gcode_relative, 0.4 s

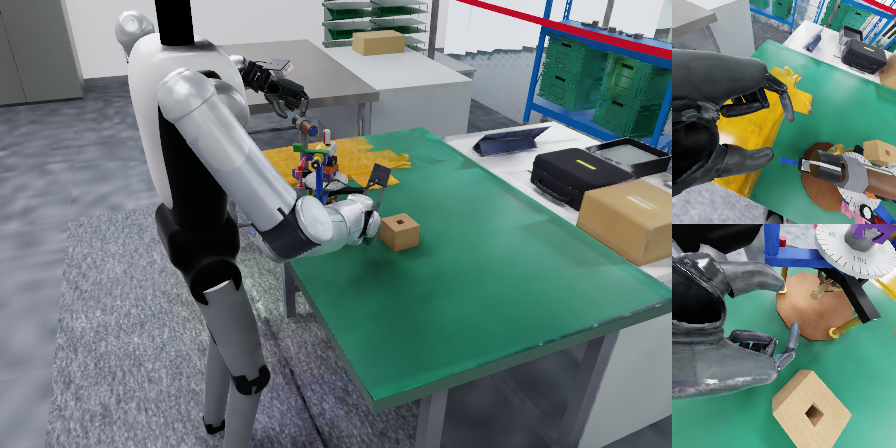R 404 -104 90, -23 93 -29, 75 -2 -66, 45, tips 78 128 72, 41 140 146, 26 100 68, 2 107 72, -20 113 68. L 398 245 249, 0 -71 -70, -97 18 -18, 42, tips 54 -121 97, 5 -138 150, -8 -97 68, -29 -99 69, -49 -97 67. Camera -161 -1176 768, 38 77 -51, 90 -44 0

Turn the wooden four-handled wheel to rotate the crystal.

T1 G91 G1 X5.0 Y23.1 Z-17.6 A-4.1 B-0.9 C0.1 S50.3
T2 G91 G1 X0.0 Y0.0 Z0.0 A0.0 B0.0 C0.0 S45.2
